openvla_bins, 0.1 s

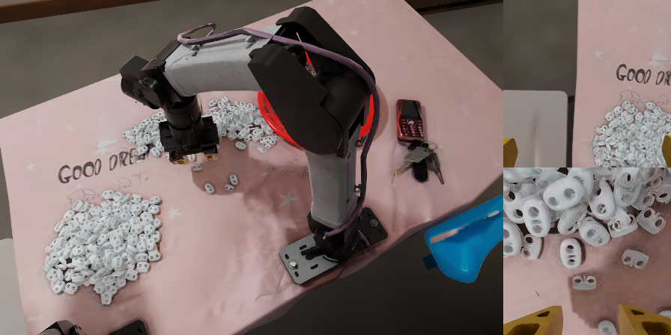R -110 -21 756, 3 48 88, 98 -18 7, 33. L -422 -25 460, -21 2 98, 90 -39 20, 94. Camera 699, 0 -47 -88

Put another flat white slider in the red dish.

129 130 132 127 128 128 92 128 128 128 128 128 128 255
